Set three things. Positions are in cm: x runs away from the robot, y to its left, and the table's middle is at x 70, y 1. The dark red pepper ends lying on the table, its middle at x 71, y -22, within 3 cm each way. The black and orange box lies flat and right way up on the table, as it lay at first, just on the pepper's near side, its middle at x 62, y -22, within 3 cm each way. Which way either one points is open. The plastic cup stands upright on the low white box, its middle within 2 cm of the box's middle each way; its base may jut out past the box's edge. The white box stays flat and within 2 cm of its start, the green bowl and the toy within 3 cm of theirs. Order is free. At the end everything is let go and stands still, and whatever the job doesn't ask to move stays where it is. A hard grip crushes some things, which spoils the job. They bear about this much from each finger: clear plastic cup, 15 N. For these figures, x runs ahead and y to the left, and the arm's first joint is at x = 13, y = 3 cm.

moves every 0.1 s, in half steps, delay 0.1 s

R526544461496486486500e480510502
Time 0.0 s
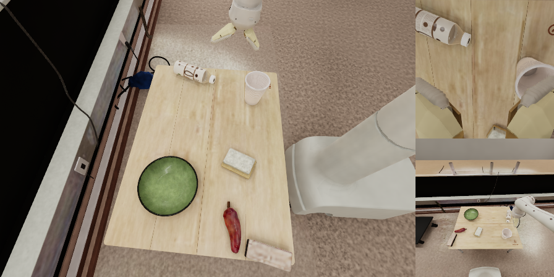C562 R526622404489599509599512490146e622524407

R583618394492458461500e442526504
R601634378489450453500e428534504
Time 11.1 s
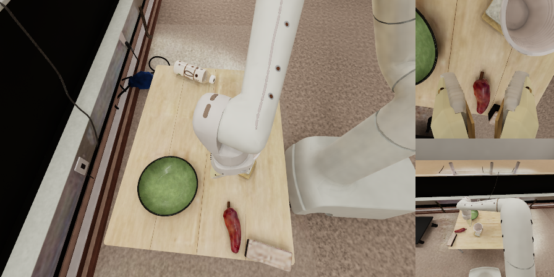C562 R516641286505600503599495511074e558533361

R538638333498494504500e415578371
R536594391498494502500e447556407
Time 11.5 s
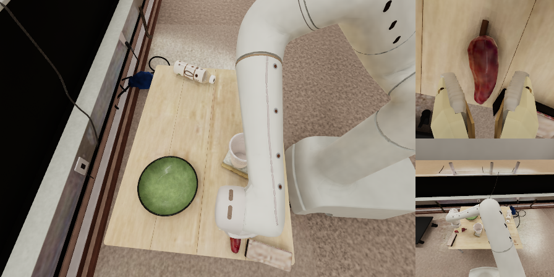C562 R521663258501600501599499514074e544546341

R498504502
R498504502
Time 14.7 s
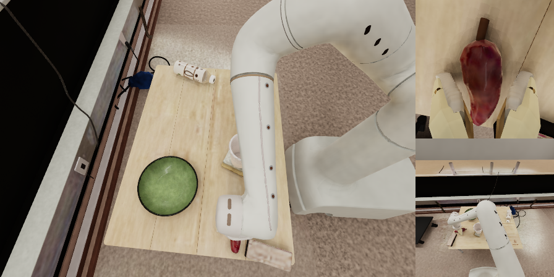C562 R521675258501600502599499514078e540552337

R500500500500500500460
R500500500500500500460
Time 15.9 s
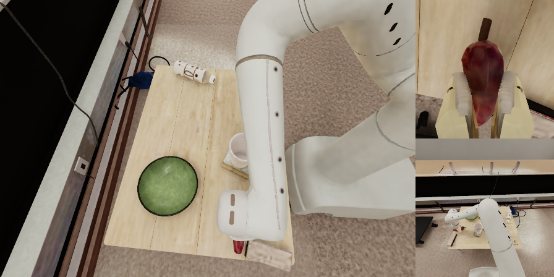C562 R522660258501600502599498514047e545544340

R496382498
R498426498
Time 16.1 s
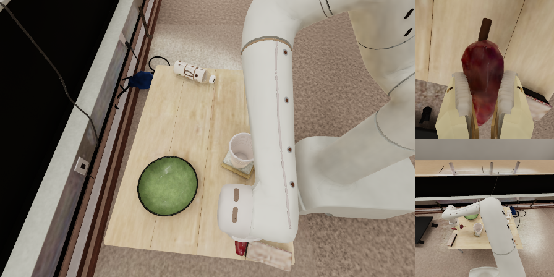C562 R522648258501600502599498514047e548539342

R498472498
R502496502
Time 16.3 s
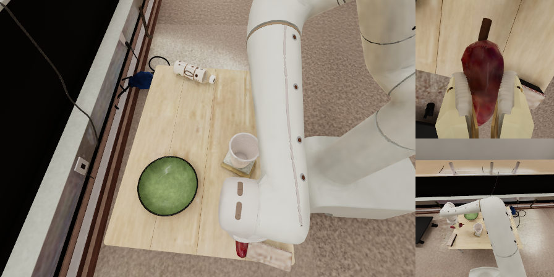C562 R521642257500600502599499514047e550536343

R502498502
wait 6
R490502515500502500490e501502512
R462510557498510500490e503510542
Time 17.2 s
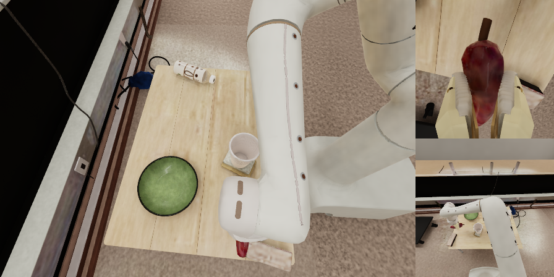C562 R521642258501600502599499514047e550536344

R429524617498524500490e509522581
R401538680500536500490e519534619
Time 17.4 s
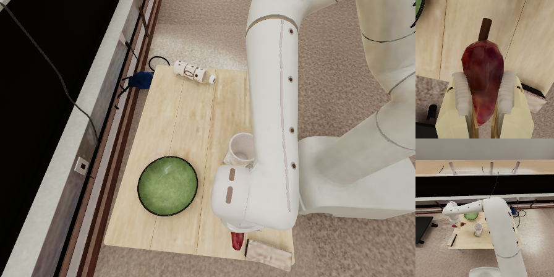C562 R517643265501600501600499510047e551537349

R396548737500544498490e532542645
R409556786500550498490e555548667
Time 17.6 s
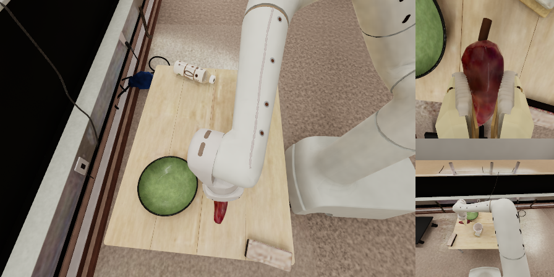C562 R506647283501600500600499498047e553540361

R451538691500532500490e540530608
R471540707500534500490e554532609
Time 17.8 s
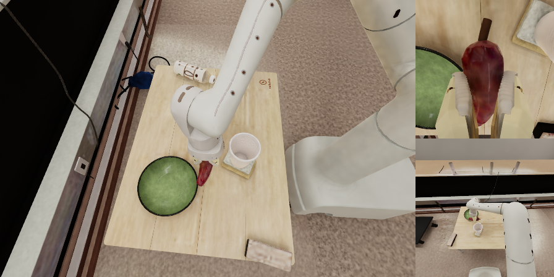C562 R498651308501600500598499483047e558544375

R483548760500542500490e579542632
R494540712502534500490e566532603
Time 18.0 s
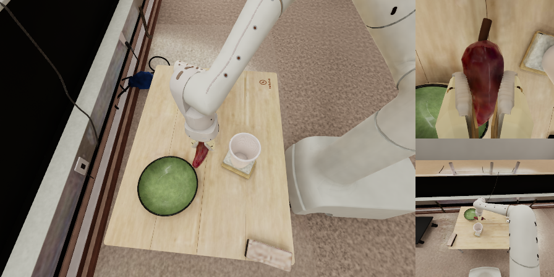C562 R495655327501600500596499473047e563547384

R519540703500532498490e573530592
R536544727500536500490e592536600
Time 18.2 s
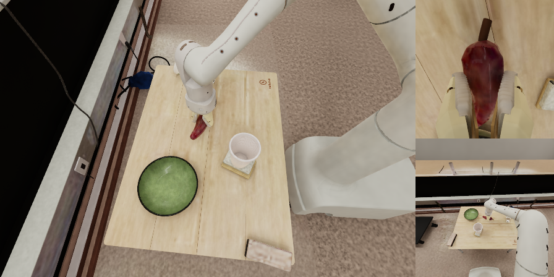C562 R495658349501600500592499462047e571551396

R558550767502544500490e613540610
R563540702502532500490e594532582
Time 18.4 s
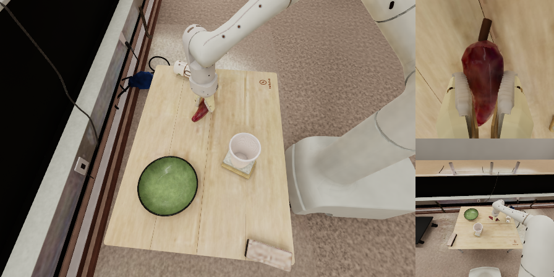C562 R498663373501600500587499450047e580554406

R544526622500520500490e558520548
R520512550500508500490e524510519
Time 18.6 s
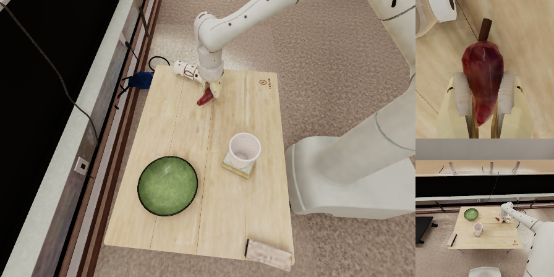C562 R503666390501600501581499442047e588557413

R503504512
hold
